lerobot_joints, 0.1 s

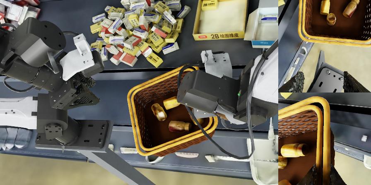R joints 86 84 22 10 27 64, 101 -20 22, 50 51 -70, 32 -86 -39, 13. L joints -72 36 44 -77 -2 -9, 47 191 148, 15 -33 -93, -89 -46 1, 47. Camera -255 -194 699, 44 40 -81, 17 -92 -36
{"right_j1.pos": 85.8, "right_j2.pos": 84.2, "right_j3.pos": 21.9, "right_j4.pos": 10.3, "right_j5.pos": 26.6, "right_j6.pos": 64.2, "right_grip.pos": 14, "left_j1.pos": -71.8, "left_j2.pos": 35.7, "left_j3.pos": 44.1, "left_j4.pos": -77.1, "left_j5.pos": -2.2, "left_j6.pos": -9.2, "left_grip.pos": 50}

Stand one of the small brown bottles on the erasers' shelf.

{"right_j1.pos": 84.4, "right_j2.pos": 82.3, "right_j3.pos": 25.6, "right_j4.pos": 11.4, "right_j5.pos": 24.1, "right_j6.pos": 60.1, "right_grip.pos": 0, "left_j1.pos": -72.5, "left_j2.pos": 35.9, "left_j3.pos": 41.4, "left_j4.pos": -71.1, "left_j5.pos": -4.4, "left_j6.pos": -10.8, "left_grip.pos": 49}
